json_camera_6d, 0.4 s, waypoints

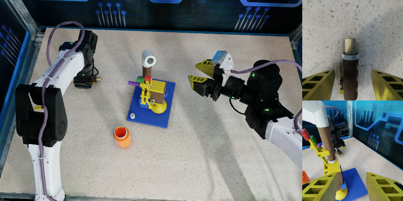R 128 -80 672, -83 -41 38, 54 -76 36, 39. L -264 -92 920, -27 20 94, -2 -98 20, 52. Camera 826, 1 -43 -90
{"right": {"position": [0.128, -0.080, 0.672], "rotation": [-0.143, -0.500, -0.854, 0.536, -0.764, 0.358], "gripper": 0.039}, "left": {"position": [-0.264, -0.092, 0.920], "rotation": [-0.963, -0.037, -0.268, -0.017, -0.980, 0.199], "gripper": 0.052}}

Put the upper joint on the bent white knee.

{"right": {"position": [0.128, -0.080, 0.672], "rotation": [-0.143, -0.500, -0.854, 0.535, -0.765, 0.358], "gripper": 0.039}, "left": {"position": [-0.265, -0.085, 0.926], "rotation": [-0.964, -0.042, -0.263, -0.018, -0.974, 0.225], "gripper": 0.051}}
